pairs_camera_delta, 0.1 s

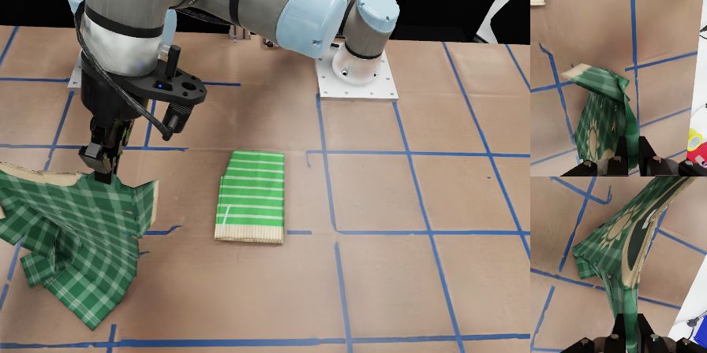R -440 -37 492, -5 78 62, 42 58 -70, 12. L -223 -5 495, -36 72 59, -4 62 -78, 11. Camera 810, 7 -50 -86

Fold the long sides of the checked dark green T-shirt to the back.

R: position x=+6 y=+10 z=-19 rotation rx=-1.8 ry=+3.9 rz=+2.7 grip=-12 | L: position x=+11 y=+5 z=-17 rotation rx=-1.3 ry=-1.9 rz=-1.5 grip=-11
